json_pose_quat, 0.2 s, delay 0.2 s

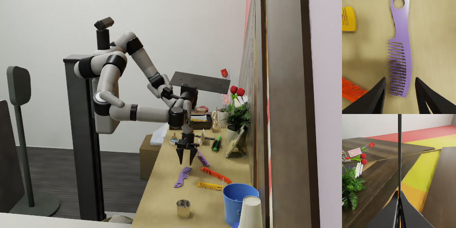R 428 -197 396, 22 95 22, 8 -24 97, 2. L 401 -223 48, -5 -34 -94, -98 19 -2, 41. Camera 497 -1751 841, -10 93 -34, 99 11 0
{"right": {"position": [0.428, -0.197, 0.396], "rotation": [0.037, 0.111, 0.616, 0.779], "gripper": 0.002}, "left": {"position": [0.401, -0.223, 0.048], "rotation": [0.130, 0.625, -0.761, 0.119], "gripper": 0.041}}

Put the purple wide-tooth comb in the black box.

{"right": {"rotation": [0.037, 0.110, 0.616, 0.779], "gripper": 0.000}, "left": {"position": [0.401, -0.224, 0.039], "rotation": [0.132, 0.625, -0.760, 0.120], "gripper": 0.063}}
